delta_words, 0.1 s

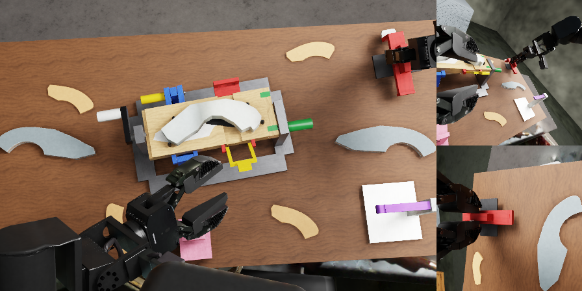R 353 969 374, -6 95 31, -98 0 -18, 14. L 3 858 114, 73 44 52, 14 65 -74, 49. Camera 1266, 0 98 20, 100 0 0

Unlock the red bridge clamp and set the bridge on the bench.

R down 4 away 1 tipaway 0 close 14 L right 0 open 1
